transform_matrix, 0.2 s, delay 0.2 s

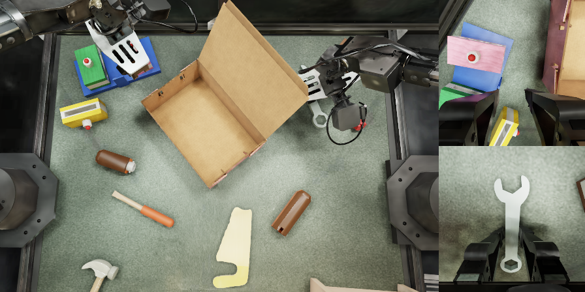R 251 -213 12, 1 0 -100, 38 -93 0, 22. L 277 200 118, 0 1 -100, -77 -64 0, 30. Camera -1 2 712, 18 1 -98, 1 -100 0
right matrix: 0.926 0.378 0.010 0.251 0.378 -0.926 0.003 -0.213 0.010 0.001 -1.000 0.012; gripper: 0.022
left matrix: 0.643 -0.766 -0.003 0.277 -0.766 -0.643 0.006 0.200 -0.006 -0.002 -1.000 0.118; gripper: 0.030

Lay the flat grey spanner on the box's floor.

right matrix: 0.916 0.401 0.011 0.235 0.401 -0.916 -0.004 -0.211 0.008 0.008 -1.000 0.047; gripper: 0.000
left matrix: 0.645 -0.764 -0.003 0.277 -0.764 -0.645 0.006 0.200 -0.006 -0.002 -1.000 0.118
